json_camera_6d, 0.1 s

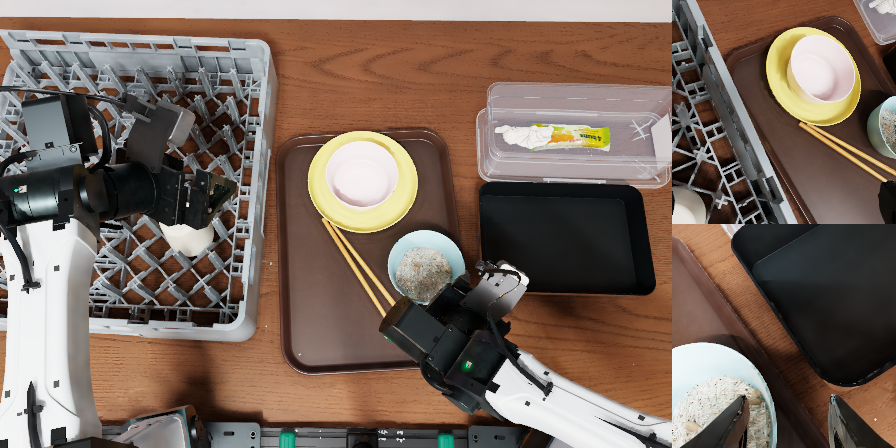R 201 90 827, 33 -47 82, 83 56 -1, 34. L -170 -59 714, 54 -19 82, 82 33 -46, 90. Camera 902, 0 -32 -95
{"right": {"position": [0.201, 0.090, 0.827], "rotation": [0.458, -0.680, -0.573, 0.827, 0.562, -0.005], "gripper": 0.034}, "left": {"position": [-0.170, -0.059, 0.714], "rotation": [0.184, -0.923, -0.337, 0.820, 0.333, -0.465], "gripper": 0.090}}

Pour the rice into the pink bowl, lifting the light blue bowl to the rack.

{"right": {"position": [0.197, 0.101, 0.864], "rotation": [0.430, -0.715, -0.552, 0.842, 0.538, -0.041], "gripper": 0.033}, "left": {"position": [-0.170, -0.059, 0.714], "rotation": [0.185, -0.923, -0.337, 0.820, 0.334, -0.465], "gripper": 0.090}}
